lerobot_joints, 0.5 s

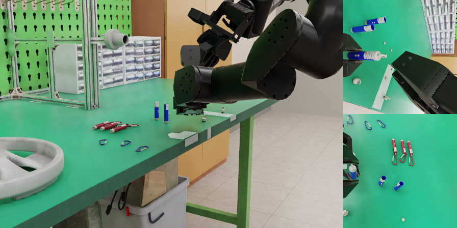R joints -72 -33 109 -120 -132 -21 -54, 404 42 143, 45 36 -81, -1 -91 -41, 25. L joints 9 33 -26 -101 17 6 -26, 406 71 61, 54 -77 -33, -82 -57 0, 13. Camera -173 1087 297, 51 -83 -22, -85 -53 0
{"right_j1.pos": -72.5, "right_j2.pos": -32.6, "right_j3.pos": 109.0, "right_j4.pos": -120.0, "right_j5.pos": -132.2, "right_j6.pos": -20.7, "right_j7.pos": -54.2, "right_grip.pos": 23, "left_j1.pos": 9.5, "left_j2.pos": 32.9, "left_j3.pos": -25.9, "left_j4.pos": -100.8, "left_j5.pos": 17.1, "left_j6.pos": 5.9, "left_j7.pos": -26.2, "left_grip.pos": 12}

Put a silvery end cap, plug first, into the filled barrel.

{"right_j1.pos": -71.5, "right_j2.pos": -39.1, "right_j3.pos": 117.9, "right_j4.pos": -120.7, "right_j5.pos": -110.8, "right_j6.pos": -19.4, "right_j7.pos": -38.9, "right_grip.pos": 24, "left_j1.pos": 2.4, "left_j2.pos": 34.2, "left_j3.pos": -28.1, "left_j4.pos": -93.0, "left_j5.pos": 17.8, "left_j6.pos": 1.3, "left_j7.pos": -38.9, "left_grip.pos": 0}
